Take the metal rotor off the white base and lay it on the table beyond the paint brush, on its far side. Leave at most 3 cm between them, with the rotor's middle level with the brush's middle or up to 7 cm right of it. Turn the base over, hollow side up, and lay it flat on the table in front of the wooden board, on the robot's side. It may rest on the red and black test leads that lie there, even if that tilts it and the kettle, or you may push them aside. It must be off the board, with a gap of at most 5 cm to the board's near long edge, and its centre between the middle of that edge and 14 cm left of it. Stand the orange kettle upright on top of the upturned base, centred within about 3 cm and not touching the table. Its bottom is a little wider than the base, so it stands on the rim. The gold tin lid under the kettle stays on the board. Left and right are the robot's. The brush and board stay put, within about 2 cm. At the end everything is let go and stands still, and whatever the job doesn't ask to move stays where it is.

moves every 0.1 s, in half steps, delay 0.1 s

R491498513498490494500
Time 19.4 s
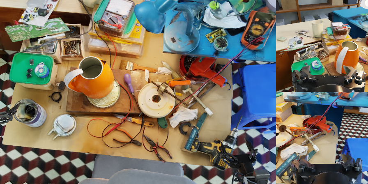C574 R587786282493561579599499510088e572730138 L391748314538556573588502453088e379713170

R481498525495478488500
R474494537495470484500
R472496540495468480500e609472546
R472496540495466480500e615462556
R472498536493466482500
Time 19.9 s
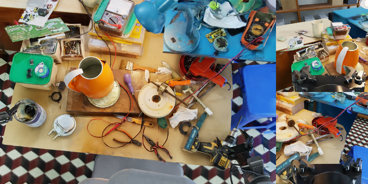C574 R580785291482566573592486536088e591726147 L391748314538556573588502453088e379713170

R474498535493466482500
R474496537495466480500
R474498537495468480500e593450587
R472500538493468480500e589438597
R470504534493466480500
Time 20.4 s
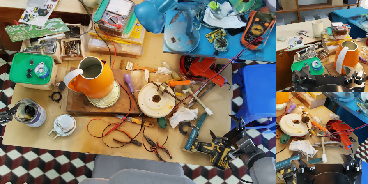C574 R574784299474573563576475560088e613717165 L391748314538556573588502453088e379713170

R470502534493466480500
R468502534495468480500
R468504532495468480500
R468506530493466480500
R470506532493466480500
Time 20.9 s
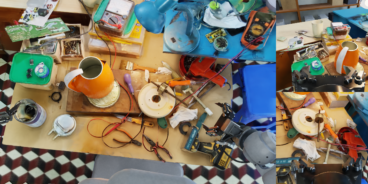C574 R563785308470582548545468583088e628698197 L391748314538556573588502453088e379713170

R470506532495468480492
R470508530495468480492
R467510528493468480490
R467510528493468480494
R465510528495466480493
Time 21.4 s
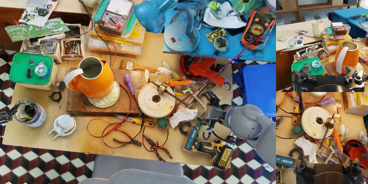C574 R555786315472589536516467593078e628679226 L391748314538556573588502453088e379713170

R467510528495466480495
R467508528495468480493
R465508528495468480495
R465510528495468480494
R465510528495468480500
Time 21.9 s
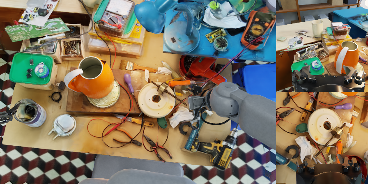C574 R544789322480595523477473594068e614667254 L391748314538556573588502453088e379713170

R465508528495466480494
R466508530495466480500
R466510530495468482494
R464510530495468482495
R464510530495468480493
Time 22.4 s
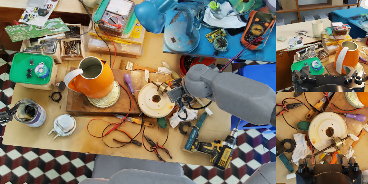C574 R536791327491599514448484584060e598662271 L391748314538556573588502453088e379713170

R462508530495468480495
R477504521497482488500
R481504519498486492500
R481506517495482490500
R477506517497482490500
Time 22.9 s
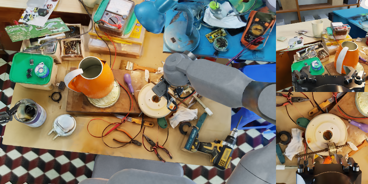C574 R528793332502600508428496569055e582661283 L391748314538556573588502453088e379713170

R485504517500488492500
R489504513500490494493
R489502511498492494493e495522512
R488502509498492496495e501526512
R484504509500494498500
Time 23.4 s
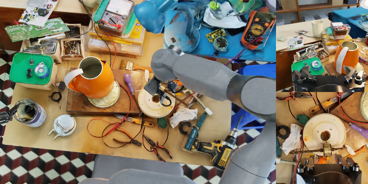C574 R525794335507600507422501562049e576664287 L391748314538556573588502453088e379713170

R490502507500494496500
R488502507498492496500
R492502506498494496500e504524508
R496502506e510522503
R496502500
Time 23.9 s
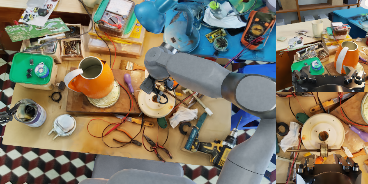C574 R523794336510599506419505558048e574667289 L391748314538556573588502453088e379713170

hold
hold
R502512502
R504526502
R508538502
R508542502e512542507
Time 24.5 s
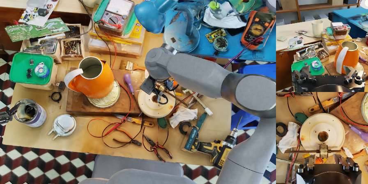C574 R523798337510599506419504558048e575670290 L391748314538556573588502453088e379713170

R506538502e516544507
R504534500
R502516502500502500460
R500506502502502500460
R500500502502500500464
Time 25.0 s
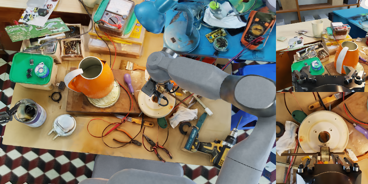C574 R524804337510599507419504559027e576677291 L391748314538556573588502453088e379713170

R500500500500500500474
R500502498500500500474
R500502498500500500474
R500480500
R500460500
R500448502
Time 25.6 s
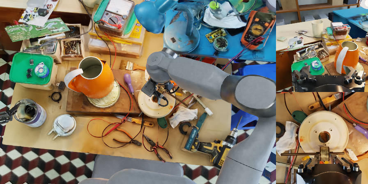C574 R525801337510599506419505559027e577675291 L391748314538556573588502453088e379713170

R498446504e521486487
R498468502e518498491
R496488502
hold
hold
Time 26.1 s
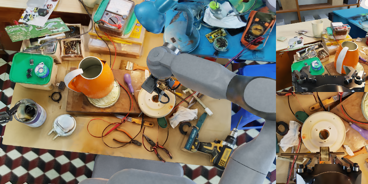C574 R524795337510599507419504559027e578673289 L391748314538556573588502453088e379713170

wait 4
R491502517506492500490
R482506535512484497490
R471510550518476497490
R469512562522472495490
R482508537512484497490e492522508
R482508537512484497490e496528508
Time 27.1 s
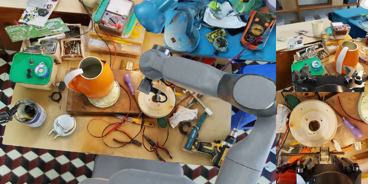C574 R518796348510597522410500544027e574673292 L391748314538556573588502453088e379713170

R475510555520476495490
R465516562524472495490
R471520560522472495490
R481528557522472495490e495542510
R481532557524472495490e502550508
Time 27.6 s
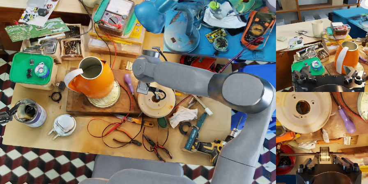C574 R511800364506590544402498518027e569680295 L391748314538556573588502453088e379713170

R487546547522474497490
R492550544522474497490
R501534526512484497490
R505532520508490498490e512544499
R497530526512488497490e514552499
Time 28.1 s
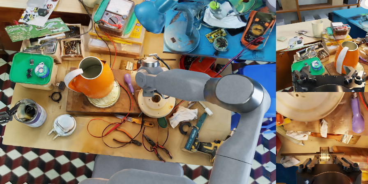C574 R508809373498581558400499497027e569689296 L391748314538556573588502453088e379713170

R503538518508490498490
R501528516506490500490
R503510516506496500490
R504512508e508526498
R500514506e508530498
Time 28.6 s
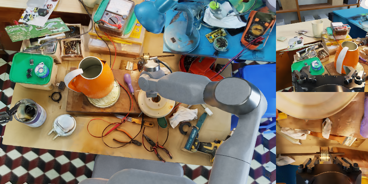C574 R508815376495579561400501491027e570696296 L391748314538556573588502453088e379713170

R502518504
R502512508
R501510510
R500510506
R502510506
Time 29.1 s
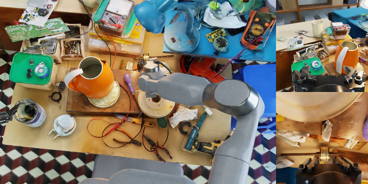C574 R508819376495579561400501492027e570701296 L391748314538556573588502453088e379713170

R502508506e504518498
R500504504e506514498
R502504500
R502504500
R502504500
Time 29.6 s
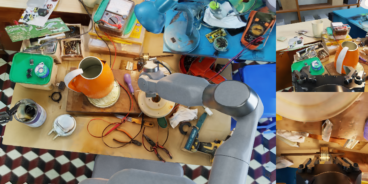C574 R508820377495578562400500491027e571703295 L391748314538556573588502453088e379713170

R504504500
R504504500
R502504500
R502502498
R502502498
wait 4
R502502498500500500514
R502500498500500500513
R501482486500498498511
R495460480
R494440472498484498506
R494430466496472494506
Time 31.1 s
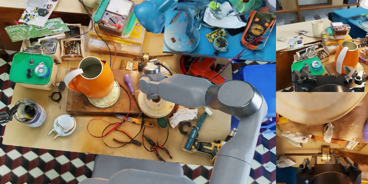C574 R509817373495579561401502489039e573699295 L391748314538556573588502453088e379713170

R498428468496468492510
R494436464494466492507e541442478
R500448460494464492510e541452476
R498456456494466494507
R501472448494466492509
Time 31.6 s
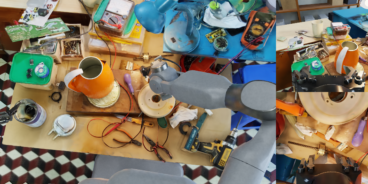C574 R510803363484584552409508460053e583685290 L391748314538556573588502453088e379713170

R503482444496464492506
R507494438495466490508
R508500433493466490506
R506502432492464492508
R511502435494466492505
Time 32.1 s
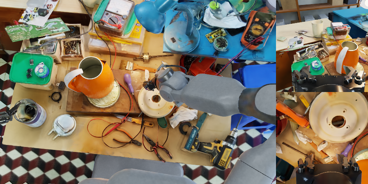C574 R512802346476589539429511430066e588675285 L391748314538556573588502453088e379713170

R509504435493466490508
R508506431493466490506
R508504433494466492508
R509504435494468492505
R504500464498480496500
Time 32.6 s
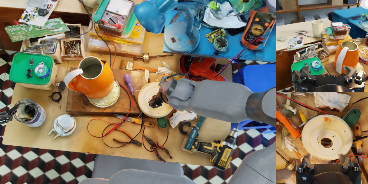C574 R516804329474593525454511412077e590669282 L391748314538556573588502453088e379713170

R502500470498484496506
R502500466498482496505
R502500466496482496500
R500498472498484496500
R499496488500490498500
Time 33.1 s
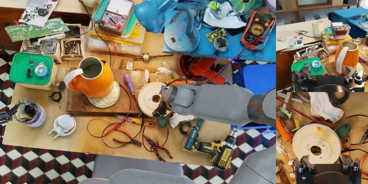C574 R517805321475595519468510406081e589666281 L391748314538556573588502453088e379713170

R497496488498492500500
R497498488500492500500
R497498490500492498500
R497498488500494498500
R498496492500494500500
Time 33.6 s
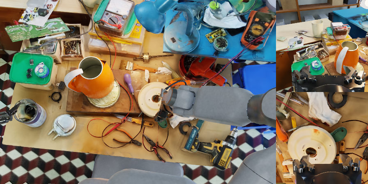C574 R518806317475595516473509404081e588665281 L391748314538556573588502453088e379713170

R499496490500492500500
R500496492500494500500
R496496496
R496496500
R496494502
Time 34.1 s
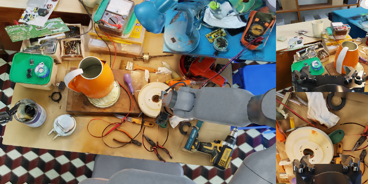C574 R518806315475596514476508403081e588664281 L391748314538556573588502453088e379713170

R494494502
R494496502
R496496502
R496496500
R496496500
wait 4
R496514504
R492528506500500498500
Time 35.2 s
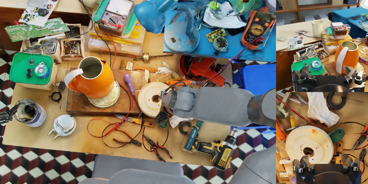C574 R517806316474596515477509403081e587665282 L391748314538556573588502453088e379713170

R490542509
R489546511
R490542509
R492534508
R498520506500500498460
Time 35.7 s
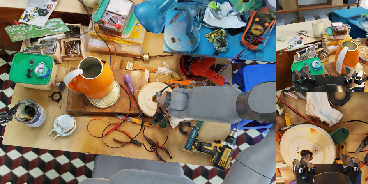C574 R515815317475596514477508403081e584671286 L391748314538556573588502453088e379713170

R500508504500500498460
R502502504500500500460
R502502502500500500460
R502502502500500500460
R502502502500502500460
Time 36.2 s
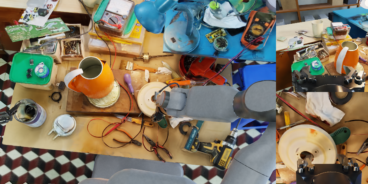C574 R514816318475596514477508403066e583671287 L391748314538556573588502453088e379713170

R502480502
R502460500
R498448500
R496450498
R496470498e513484487
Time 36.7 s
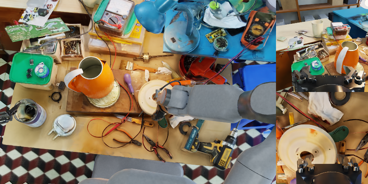C574 R515809318476596514476508403066e584668285 L391748314538556573588502453088e379713170

R498488498e510498493
R500498496
R498500496
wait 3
R489484491494500508490 L520508495498502492495
R479470483489504519490 L538516492495502482495
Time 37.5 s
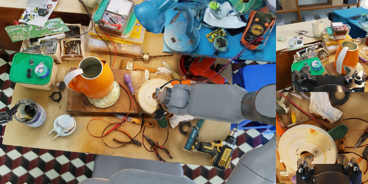C574 R514806317475596513476507403066e586666283 L392748314538556573588502453088e379713170

R475458485489506525490 L557524487493502474490e500468492
R475456483487506525490 L563528485492504470492e498456492
R481464487489506519490 L551530481493504476495
R479464489489506521490 L549526485493504476492
R473458483485506527490 L559526485492504470493e492476504
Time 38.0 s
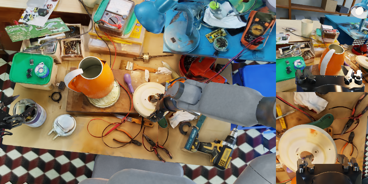C574 R507796311455589503472489405066e595666276 L407754311553550569584478451076e378708170

R481468491489506519490 L549520489495502476495e488466507
R484468493489506519490 L547530485491502478492
R475458485485506527490 L561528483490504470493
R484470495491506521490 L549522487493504476495
R483470491489506519490 L549520489495504476492e487494517
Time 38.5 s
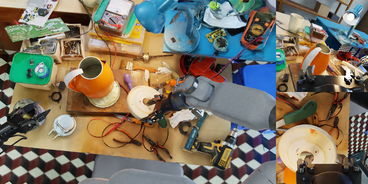C574 R503788308439579496472474408066e602668271 L420759308564541565576458451065e377706171

R475460483485506525490 L559522487492504470493e483498521
R484470493491506519490 L547524485491504476495
R483472491489506519490 L547522487495504476492
R475460483485506527490 L559524487494504470493
R485472491489506521490 L547522489493504476500
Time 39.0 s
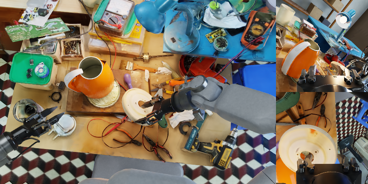C574 R496778303423563490475456414066e607672267 L435765304575526561561437452053e374708175

R485472491489506519490 L547520489493504476492
R477462485485506525490 L557522487492504470493
R483472489489504521490 L547522487493502476495
R483472491489506519490 L547522489495502476492
R477460487485508525490 L557522487494504470493
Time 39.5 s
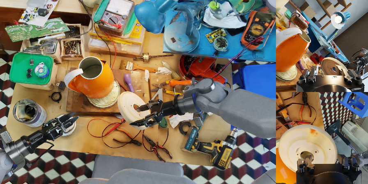C574 R492770300412547488480443420066e611678265 L447769301581512558544423454043e371715181

R483470487489504521490 L547522487493504476500
R483472485489504521490 L547522489493504478492
R477460485485506525490 L559522489492504472493
R481470485487506519490 L551522489495502476495
R477464481487506523490 L542518492495502480494
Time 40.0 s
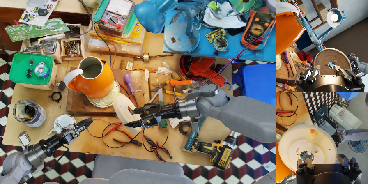C574 R487762296405528488489431428066e614684263 L461774298584497555524413458033e371725186

R473454479484506529490 L540518492495502480495
R483472483489504519490 L526512495497502486500
R485476487491504515490 L510506499
R483468489489504517490
R483472485491502517490
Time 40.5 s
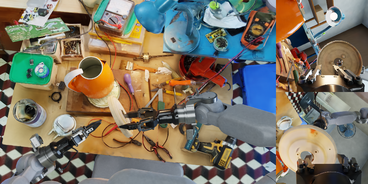C574 R482753292401508491499423437066e615689262 L466776297584490554516410459028e373732188

R487476489493502514490
R494488492494502508490
R494490494496502506490
R494486496496502508490
R494486494496502508490
